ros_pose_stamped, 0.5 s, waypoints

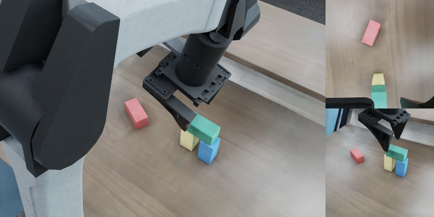R 333 -28 111, 2 27 -96, 100 -4 1, 74. Camera 8 -182 594, 49 35 -80, 58 -81 0
pose: {position: {x: 0.3325, y: -0.0277, z: 0.1108}, orientation: {x: -0.715, y: -0.686, z: -0.100, w: 0.090}}
gripper: {position: 0.0740}

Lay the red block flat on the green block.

pose: {position: {x: 0.3157, y: 0.0908, z: 0.0899}, orientation: {x: -0.837, y: -0.547, z: -0.012, w: 0.016}}
